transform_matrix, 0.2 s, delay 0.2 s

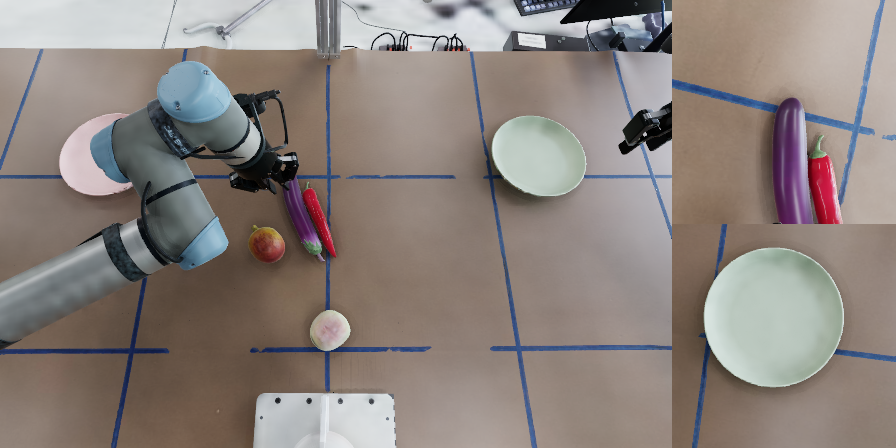R 530 -562 245, -1 0 -100, 11 -99 0, 50. L 514 89 128, 5 -22 -98, 21 -95 22, 22. Camera 182 -15 799, 35 -1 -94, -2 -100 1
right matrix: 0.994 0.114 -0.005 0.530 0.114 -0.994 0.003 -0.562 -0.005 -0.003 -1.000 0.245; gripper: 0.050
left matrix: 0.976 0.212 0.046 0.514 0.217 -0.952 -0.215 0.089 -0.002 0.220 -0.975 0.128; gripper: 0.022

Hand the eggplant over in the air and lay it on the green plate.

right matrix: 0.994 0.114 -0.005 0.530 0.114 -0.994 0.003 -0.562 -0.004 -0.004 -1.000 0.245
left matrix: 0.979 0.204 0.024 0.576 0.206 -0.970 -0.128 0.087 -0.003 0.130 -0.992 0.063; gripper: 0.054
